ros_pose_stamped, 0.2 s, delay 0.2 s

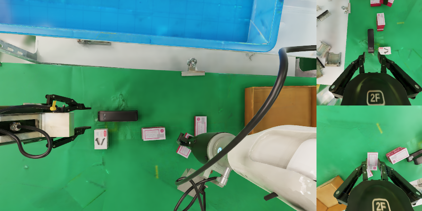R 338 -151 61, -15 9 -98, 49 87 1, 35. L 430 132 95, -1 -53 -85, -100 1 0, 46. Camera 467 -11 679, -1 -9 -100, -2 -100 9
right_pose: {position: {x: 0.3380, y: -0.1505, z: 0.0610}, orientation: {x: -0.253, y: -0.964, z: -0.025, w: 0.083}}
right_gripper: {position: 0.0351}
left_pose: {position: {x: 0.4302, y: 0.1318, z: 0.0952}, orientation: {x: 0.676, y: -0.684, z: 0.192, w: 0.196}}
left_gripper: {position: 0.0457}

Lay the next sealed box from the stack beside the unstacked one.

right_pose: {position: {x: 0.3252, y: -0.1823, z: 0.0475}, orientation: {x: -0.112, y: -0.990, z: -0.011, w: 0.087}}
right_gripper: {position: 0.0281}
left_pose: {position: {x: 0.4301, y: 0.1319, z: 0.0950}, orientation: {x: 0.675, y: -0.684, z: 0.193, w: 0.196}}
left_gripper: {position: 0.0466}
